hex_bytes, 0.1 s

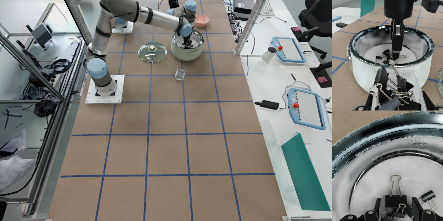R 152 932 1099, 0 100 0, -27 0 96, 46. L 99 867 1309, 27 46 -85, -95 0 -30, 64. Camera 1015, 0 88 48, 100 0 0

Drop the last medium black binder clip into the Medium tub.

80080280F800800800793800800800800800800B95
